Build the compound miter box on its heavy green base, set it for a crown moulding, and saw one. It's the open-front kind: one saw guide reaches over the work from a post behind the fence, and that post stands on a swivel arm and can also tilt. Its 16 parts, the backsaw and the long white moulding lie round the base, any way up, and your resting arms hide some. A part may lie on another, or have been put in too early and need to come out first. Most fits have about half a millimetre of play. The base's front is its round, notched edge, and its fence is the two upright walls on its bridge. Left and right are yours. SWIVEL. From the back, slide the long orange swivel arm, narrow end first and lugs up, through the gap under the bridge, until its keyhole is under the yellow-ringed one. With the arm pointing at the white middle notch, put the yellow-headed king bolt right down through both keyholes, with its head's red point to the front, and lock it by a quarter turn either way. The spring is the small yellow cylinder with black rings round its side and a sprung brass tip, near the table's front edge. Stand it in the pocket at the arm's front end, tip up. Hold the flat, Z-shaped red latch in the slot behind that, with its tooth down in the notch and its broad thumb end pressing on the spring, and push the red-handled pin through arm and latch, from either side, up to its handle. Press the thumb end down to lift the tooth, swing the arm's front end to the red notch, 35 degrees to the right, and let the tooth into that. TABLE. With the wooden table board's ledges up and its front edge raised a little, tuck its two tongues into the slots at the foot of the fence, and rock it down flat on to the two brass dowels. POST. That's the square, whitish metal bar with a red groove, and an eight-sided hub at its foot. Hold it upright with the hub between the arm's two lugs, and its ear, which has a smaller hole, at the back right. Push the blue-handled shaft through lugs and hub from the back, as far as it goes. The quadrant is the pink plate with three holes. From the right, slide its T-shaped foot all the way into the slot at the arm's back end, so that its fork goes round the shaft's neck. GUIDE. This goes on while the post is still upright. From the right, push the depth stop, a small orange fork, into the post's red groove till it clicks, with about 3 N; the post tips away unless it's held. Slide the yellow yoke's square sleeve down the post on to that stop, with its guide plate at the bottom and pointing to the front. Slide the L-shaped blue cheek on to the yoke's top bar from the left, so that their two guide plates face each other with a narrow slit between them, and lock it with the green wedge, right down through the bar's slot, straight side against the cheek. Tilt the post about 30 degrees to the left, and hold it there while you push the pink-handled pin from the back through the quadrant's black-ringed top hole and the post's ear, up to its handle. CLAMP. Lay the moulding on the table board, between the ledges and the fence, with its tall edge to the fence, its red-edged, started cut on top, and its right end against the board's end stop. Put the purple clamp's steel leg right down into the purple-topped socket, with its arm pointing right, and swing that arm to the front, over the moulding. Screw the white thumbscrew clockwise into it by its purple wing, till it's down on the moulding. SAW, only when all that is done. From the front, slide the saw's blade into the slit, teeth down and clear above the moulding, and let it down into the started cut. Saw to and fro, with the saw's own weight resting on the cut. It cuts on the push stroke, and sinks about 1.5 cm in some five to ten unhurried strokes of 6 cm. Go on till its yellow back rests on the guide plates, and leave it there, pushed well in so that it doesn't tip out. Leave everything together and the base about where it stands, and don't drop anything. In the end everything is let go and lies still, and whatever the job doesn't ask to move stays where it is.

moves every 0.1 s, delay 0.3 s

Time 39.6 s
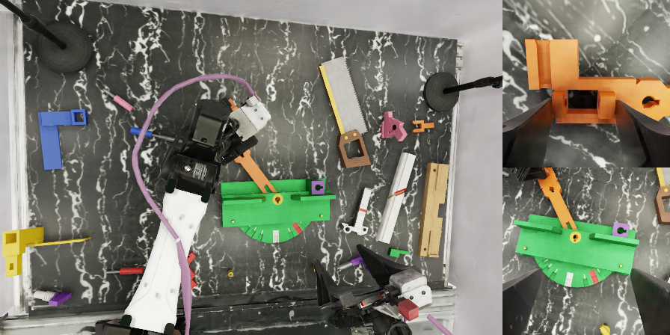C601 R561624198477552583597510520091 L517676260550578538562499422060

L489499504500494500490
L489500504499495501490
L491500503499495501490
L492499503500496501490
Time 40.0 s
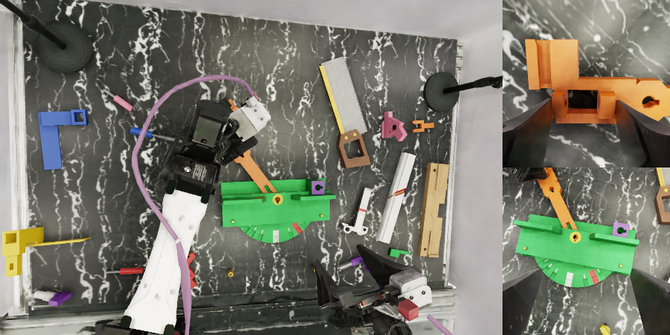C601 R561624198477552583597510520091 L517675259550578539562499422060

L493499503500497501490
L494499503
L496499502
L498499501
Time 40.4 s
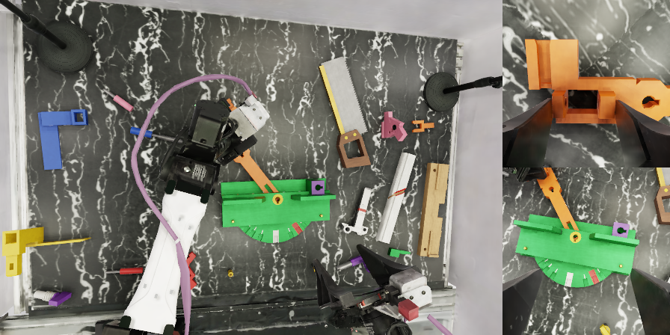C601 R561624198477552583597510520091 L516676260548578540565499424060

hold
hold
hold
L503498500
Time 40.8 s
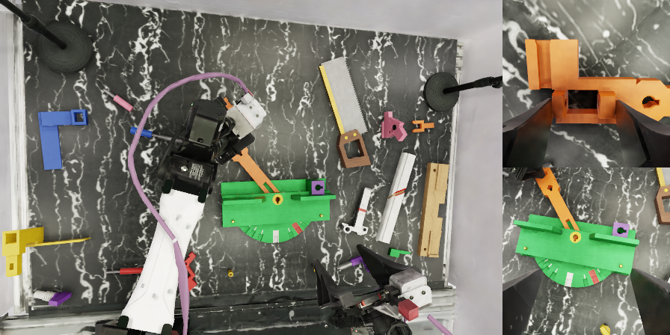C601 R561624198477552583597510520091 L515676260548578540566499425060

L505498501501503500490
L508498500501504500490
L512498499501505500490
L514498499501506501490
L516498499501507501490
L518498499501508500490
L521499497500508500490
L522501496499508499490
L525502495499509499490
L528501494499510499490
L531501493500511499490
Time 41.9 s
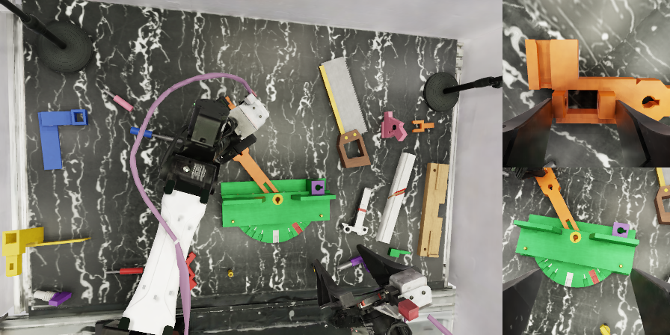C601 R561624198477552583597510520091 L516675261547578540564501423060

L534501492500513498490
L537501491500514498490
L536501491500514498490
L539501490500515498490
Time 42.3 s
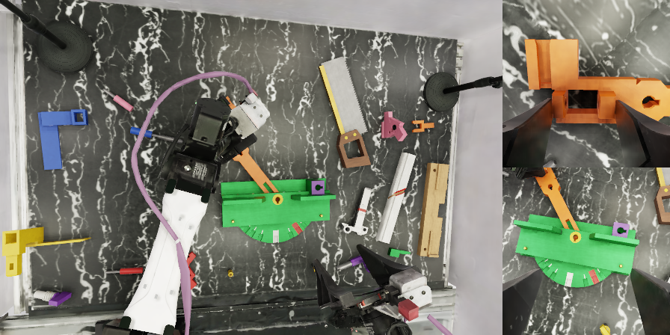C601 R561624198477552583597510520091 L516675261546579540564501424060

L541501489500516497490
L541501489500516497490
L544501488500517497490
L546501486500518497490
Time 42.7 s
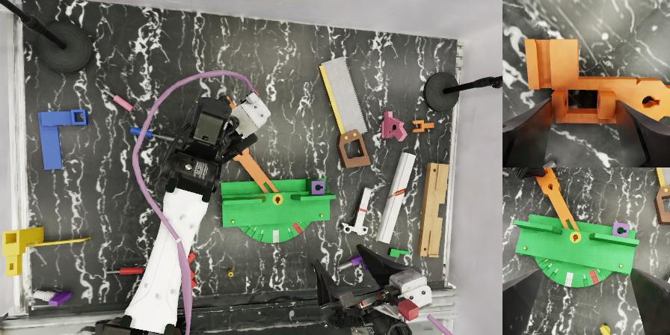C601 R561624198477552583597510520091 L516675261546580539564501423060

L546501486500517497490
L545501486501517497490
L545501485501517497490
L544502485500517497490
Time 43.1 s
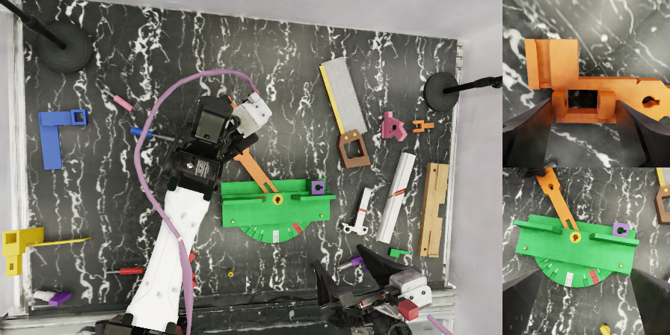C601 R561624198477552583597510520091 L517675261546580539563501423060

L544502485500517497490
L545501485500517496490
L545501485500517496490
L544501486501517496490
L544501486500517496490
L545501485500517497490
L545501485500517496490
L545501485500517496490
L545501485500517496490
L545501485500517496490
L500500500500500500490
hold
L503500499
L504500498
L505500499
L504500499
L502501499
L499501499500499499490
L497501499
L496502498499498499490
L494502499499497499490
L494503498499496499490
L495503498499497499490
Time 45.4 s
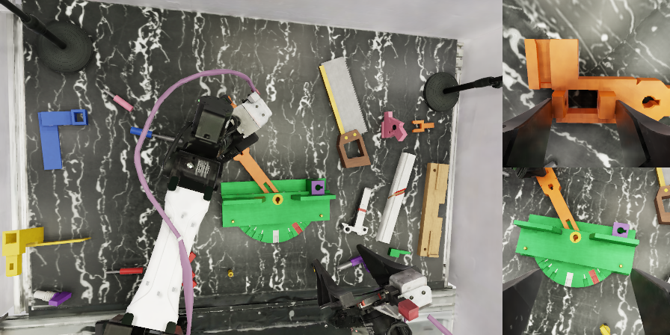C601 R561624198477552583597510520091 L516675261546580539564501423060

L496502499
L497500501
L497500501
L497500501
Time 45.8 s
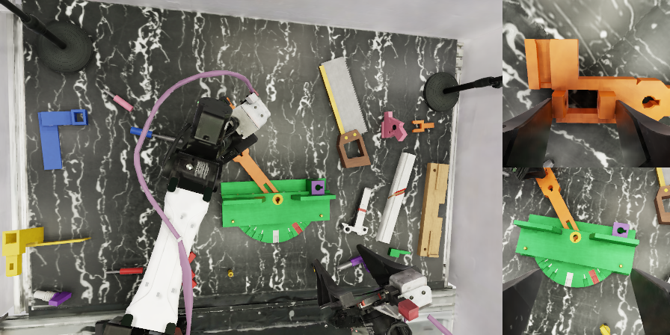C601 R561624198477552583597510520091 L516675260545580539565500424060

L497500501
L497500501
L498500502
L498499502
L498499502
hold
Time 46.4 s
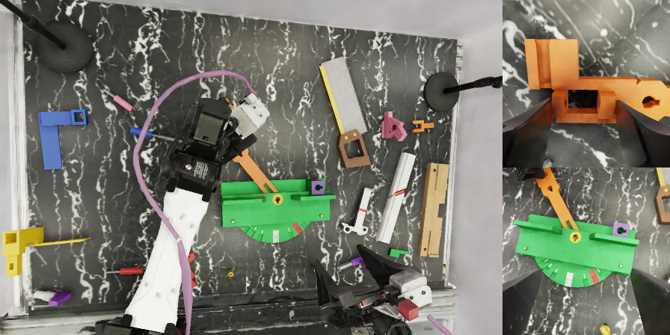C601 R561624198477552583597510520091 L516676260545580539565500424060

hold
hold
hold
hold
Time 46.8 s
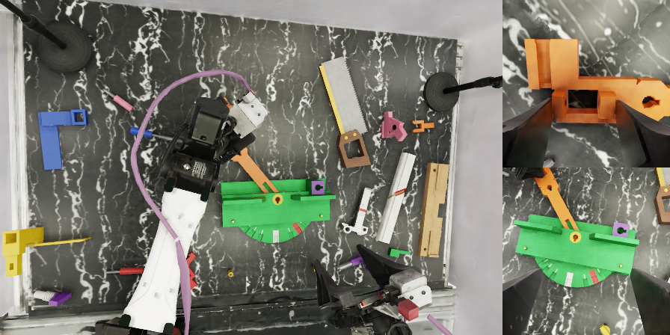C601 R561624198477552583597510520091 L515676260545580539566500425060

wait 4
L504500500
L506499500500502500490
L509499500500503500490
L512499499501505500490
L514499499501505500490
L516499499501506500490
L519499498500507500490
L521499498500508500490
L522500498500509500490
L521502496499508499490
L524502495499509499490
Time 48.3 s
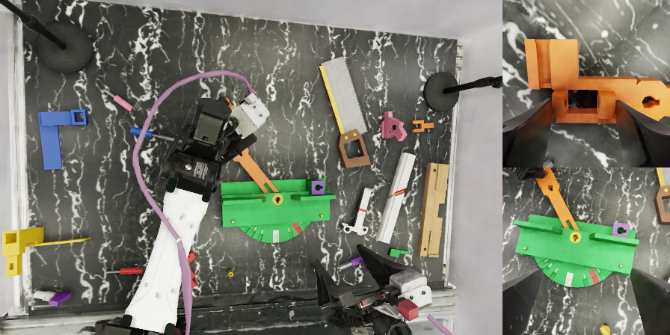C601 R561624198477552583597510520091 L517675260546580539564501423060

L527502494499510499490
L530502493499511499490
L533502492499512499490
L532502492499512499490
L535502491499513499490
L537502490499514499490
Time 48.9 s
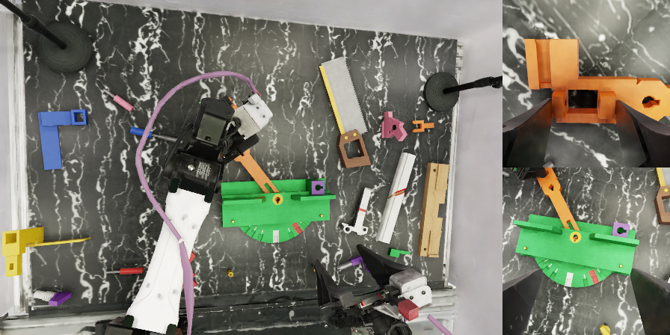C601 R561624198477552583597510520091 L517675260546580539564501423060

L537502490499514499490
L539502488499515499490
L542502487499516499490
L541502487499516499490
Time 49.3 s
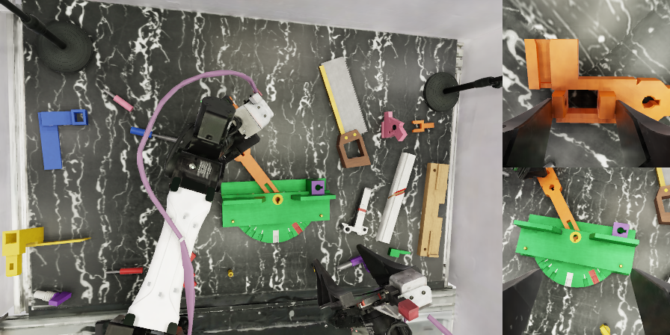C601 R561624198477552583597510520091 L517675261546580539563501422060

L541502486499515498490
L540502486500515498490
L540502486500515498490
L540502486499515498490
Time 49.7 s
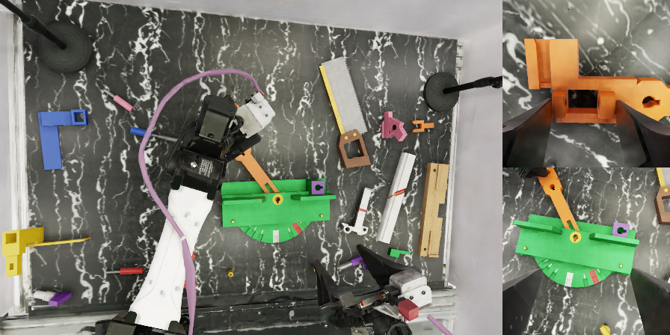C601 R561624198477552583597510520091 L518675261546580538562501422060

L540502486499515498490
L540502486500515498490
L540502486500515498490
L540502486499515498490
L540502486499515498490
L540502486500515498490
L539502486499515498490
L540502486499515498490
L540502486499515498490
L500500500500500500490
hold
L502500499
L503500499
L504500499
L503500499
L501501499
L499501499499499500490
L496502499
L494502499499497499490
L492503498499496499490
L491503498498496499490
L494503498498497500490
L495503499498498500490
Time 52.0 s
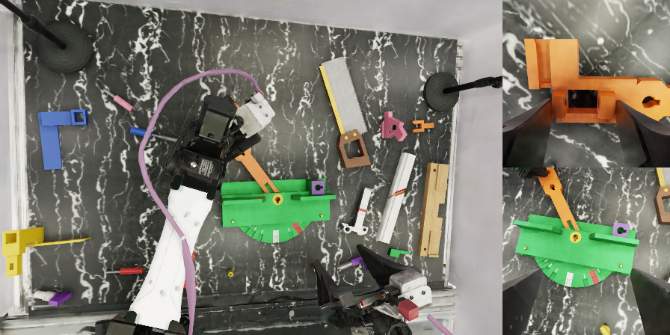C601 R561624198477552583597510520091 L517675261546580538563501422060

L495503499
L495502499
L495503499
L495503499
L495502499
L495502499
L496502499
L497502499
L500502498
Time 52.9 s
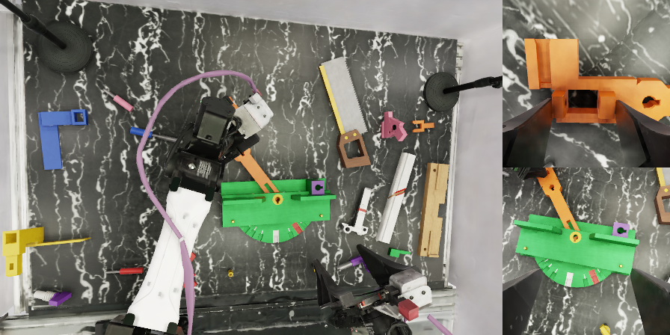C601 R561624198477552583597510520091 L517675261546580539564501423060

L502502497
L503502497
L503501497
L503501498
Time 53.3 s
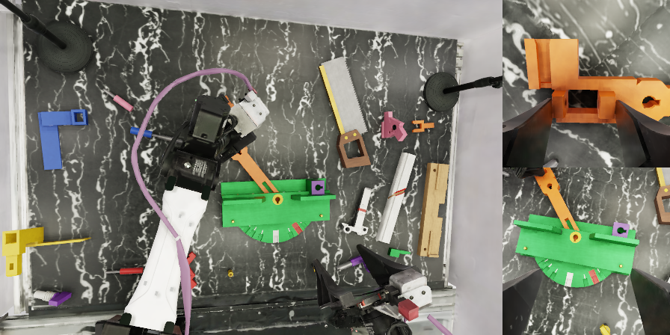C601 R561624198477552583597510520091 L515675261545580539565501424060

L503501499
hold
L504501499
L507501499500501499490
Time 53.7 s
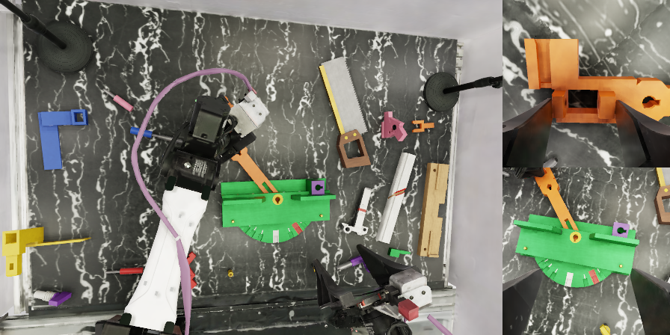C601 R561624198477552583597510520091 L515675261545581539565500424060

L511501498500503499490
L514501498500504499490
L517501497500505499490
L518501497500506499490
L518501498500506499490
L517500499500507499490
L518500500501507499490
L519501500500507499490
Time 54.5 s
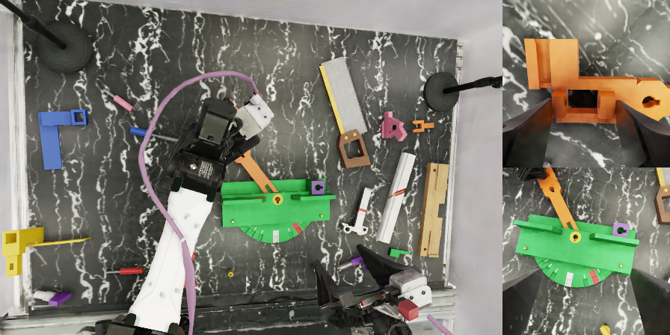C601 R561624198477552583597510520091 L518676259545581537563500422060

L521501498500508498490
L524501497500509498490
L526502496500510498490
L529501495500511498490
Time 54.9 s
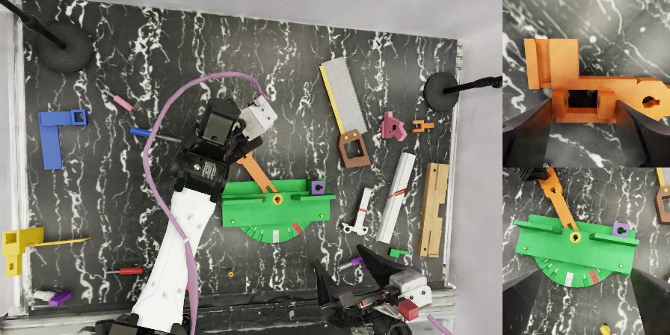C601 R561624198477552583597510520091 L519675259545581537562501421060

L528501494500510498490
L530501493500511498490
L532502492500512497490
L532501491500512497490
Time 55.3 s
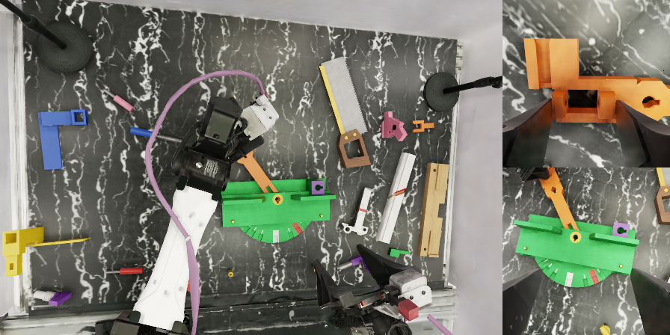C601 R561624198477552583597510520091 L519675259545582536561501421060

L534501490501513497490
L537501489501514497490
L537501489501514497490
L537501489501514497490
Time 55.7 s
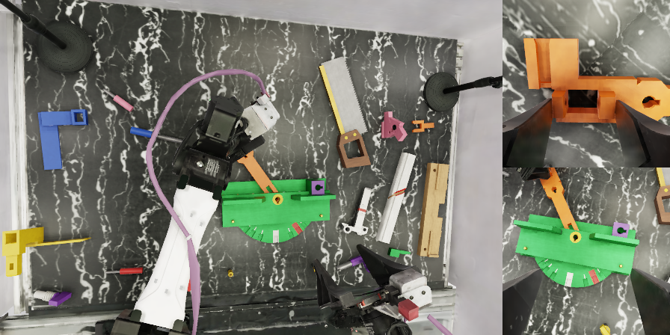C601 R561624198477552583597510520091 L520675259545582536561501421060

L537502489501514497490
L537502489501514497490
L537501489501514497490
L537501489501514497490
L537502489501514497490
L537502489501514497490
L537502489501514497490
L537501489501514497490
L537502489500514497490
L537501489501514497490
L537501489501514497490
L536501489501513497490
L500500500500500500490
hold
L502500499
L503500499
L503500499
L503500499
L500501500500500500490
L498501501500499500490
L495502501500498500490
L493502502499497499490
L493502502499497499490
L495502501
L496502501
L496502501
L496502501
L496501501
L497501501
L497501501
hold
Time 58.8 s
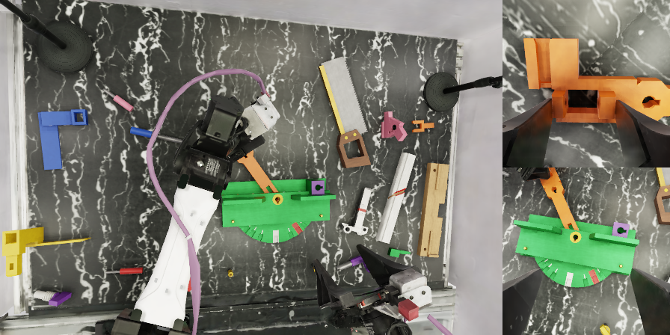C601 R561624198477552583597510520091 L519675259545582535561501421060

hold
hold
L502499501
L502499500
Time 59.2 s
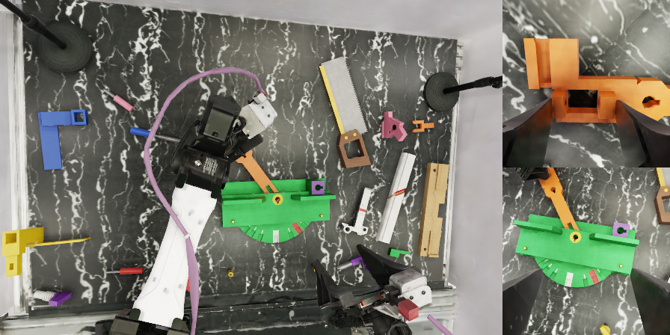C601 R561624198477552583597510520091 L518676260545582535563500422060

L502499501
L502499501
L502499500
hold
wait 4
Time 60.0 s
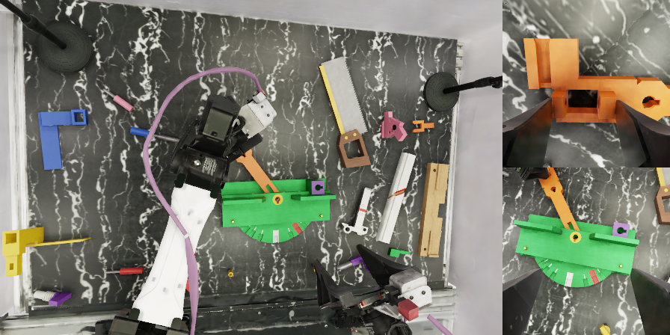C601 R561624198477552583597510520091 L518676260545582536563500422060

L504500499501502500490
L506499499501503500490
L509499498501504501490
L510499499501504501490
L512499498501505501490
L515499497501506501490
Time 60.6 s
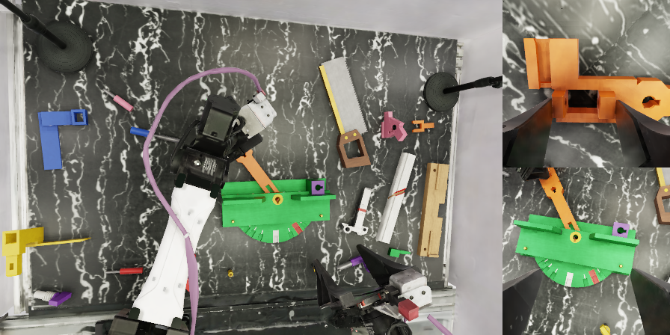C601 R561624198477552583597510520091 L519676260545582536563499422060

L516499497501507501490
L516499498501507501490
L515499498501507501490
L515499498500507501490
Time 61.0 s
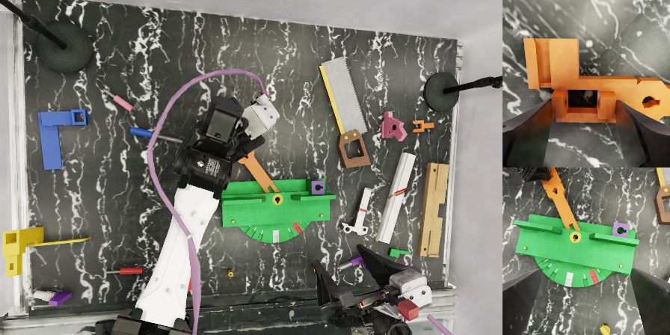C601 R561624198477552583597510520091 L521676259546582535561499421060

L515499498500508501490
L515500497500508501490
L517501496499508501490
L519501494499509501490
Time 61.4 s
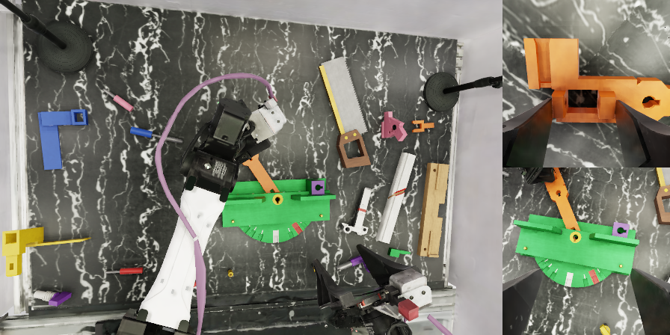C601 R561624198477552583597510520091 L524675258547581534558501418060

L519501494499509500490
L521501493500509500490
L523501491500510500490
L523501491500510500490
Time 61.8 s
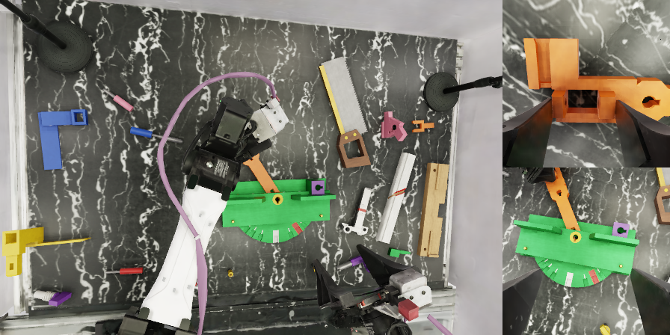C601 R561624198477552583597510520091 L524675258547582533557501418060

L526501490500511500490
L528501489500512500490
L528501489500512500490
L528501489500512500490
L528501489500512500490
L528501489500512500490
L526501489500512500490
L525501488500511500490
L525501488500511500490
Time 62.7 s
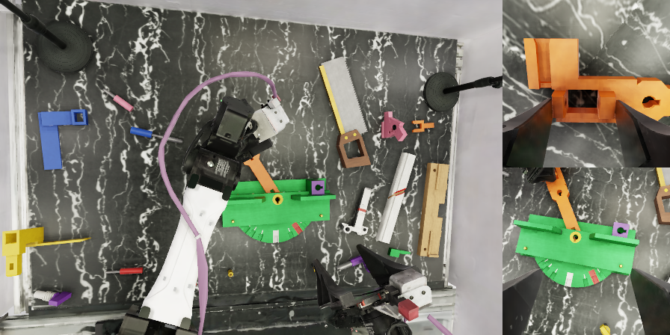C601 R561624198477552583597510520091 L525675258547582533556501417060

L525501488499511500490
L525501488499511500490
L525501488500511500490
L524501488500510500490
L524501488500510500490
L524501488500510500490
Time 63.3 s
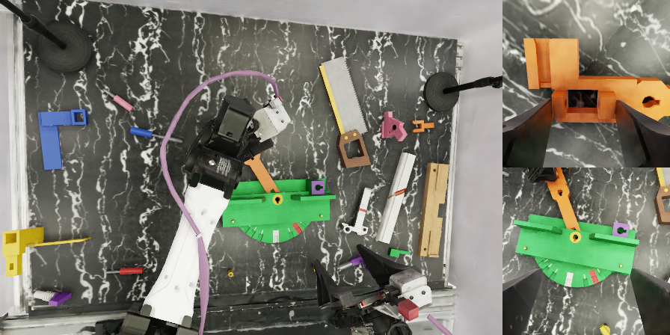C601 R561624198477552583597510520091 L525675259547582532555501417060

L524501488500510500490
L524501488500510500490
L524501488500510500490
L524501488500510500490
L524501488500510500490
L500500500500500500490
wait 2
L502500499
L502500499
L502500499
L499500500500499500490
L496501500
L495501500500498500490
L493501501499497500490
L490502501499496500490
L489502501499496500490
L489502501499496500490
L489501501499496500490
L489501501500496500490
L489500502500495500490
L489500502500495500490
L488499503500495501490
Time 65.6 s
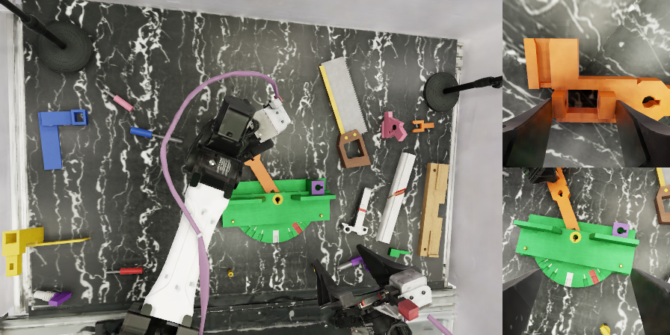C601 R561624198477552583597510520091 L525676258548582532555500417060

L488499503500495501490
L490499503500496501490
L491499502500496501490
L492499502500497501490
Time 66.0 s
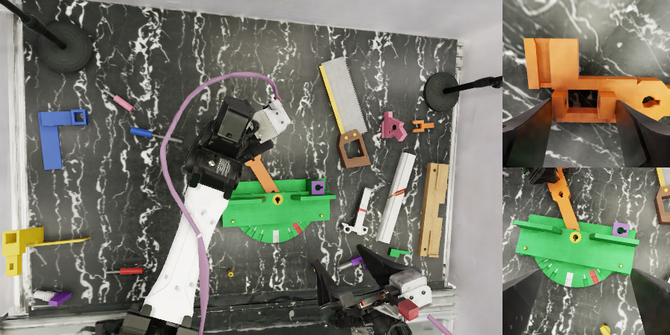C601 R561624198477552583597510520091 L525676258549581532555500417060

L492499502500497501490
L494499503
L494499503
L495499503
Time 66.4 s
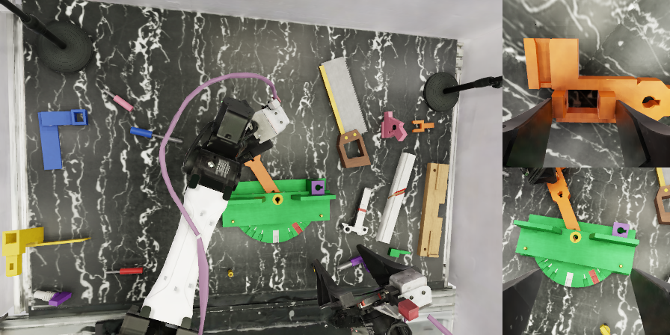C601 R561624198477552583597510520091 L525676258548582532556499417060

L495499503
L496499503
L496499503
L497499502
L497499502
L498499502
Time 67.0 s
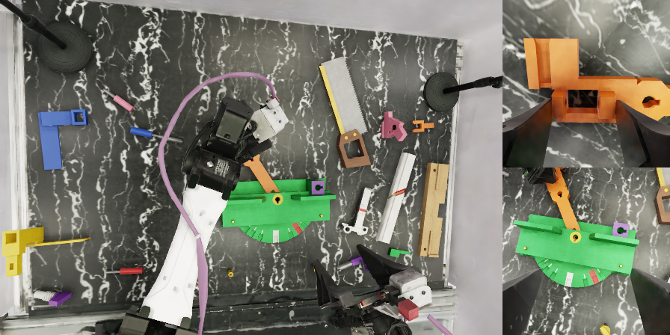C601 R561624198477552583597510520091 L524676258547582532557499418060

L499499502
hold
L503499500
L504499500
L505499499
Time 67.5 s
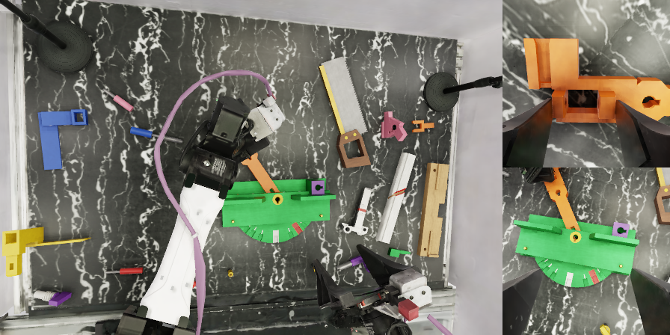C601 R561624198477552583597510520091 L522676259547582533559499419060

L505499499
L505499499
L504499499
L503499500
L503499500
L502499500
L503499500
L503499500
L502499500
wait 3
L504499500501502500490
L508499499501504500490
L510499498501505500490
